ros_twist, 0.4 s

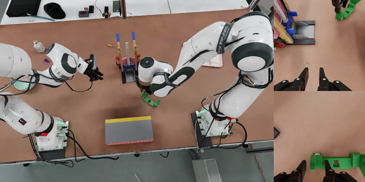R 181 -98 63, 0 -1 -100, -67 -74 1, 42. L 277 186 151, 1 -51 -86, -100 -2 1, 26. Camera -264 -18 1050, 42 -2 -91, -8 -100 -1

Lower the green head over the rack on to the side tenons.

right_twist: {linear: {x: 0.000, y: -0.001, z: -0.028}, angular: {x: -0.01, y: 0.00, z: 0.00}}
right_gripper: {position: 0.042}
left_twist: {linear: {x: 0.000, y: 0.000, z: 0.000}, angular: {x: 0.00, y: 0.00, z: 0.00}}
left_gripper: {position: 0.026}
